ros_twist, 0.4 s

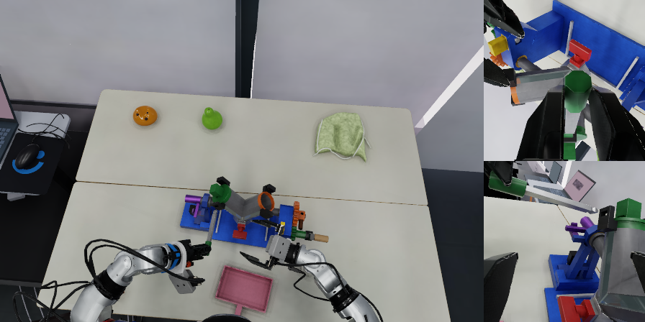R 291 -25 211, 34 93 -12, 92 -30 24, 81. L 250 83 226, 34 -59 -73, -2 77 -64, 16. Camera 39 -18 1109, 47 3 -88, 6 -100 0

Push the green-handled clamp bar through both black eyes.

right_twist: {linear: {x: 0.000, y: 0.000, z: 0.000}, angular: {x: 0.00, y: 0.00, z: 0.00}}
right_gripper: {position: 0.082}
left_twist: {linear: {x: 0.014, y: 0.003, z: 0.001}, angular: {x: 0.02, y: 0.02, z: -0.02}}
left_gripper: {position: 0.000}
